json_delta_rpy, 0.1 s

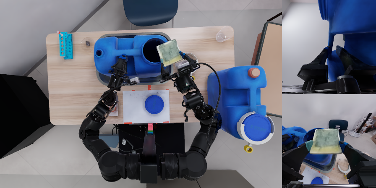R 432 -90 448, 88 34 -33, 34 -94 -7, 72. L 453 104 394, 94 -34 -3, -3 -1 -100, 16. Camera 304 0 1214, -2 5 -100, -3 -100 -4

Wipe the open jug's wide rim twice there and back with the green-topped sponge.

{"right": {"position": {"x": -0.3, "y": 7.3, "z": 0.6}, "rotation": {"roll": 0.4, "pitch": 0.2, "yaw": 0.3}, "grip": 0.33}, "left": {"grip": 0.00}}
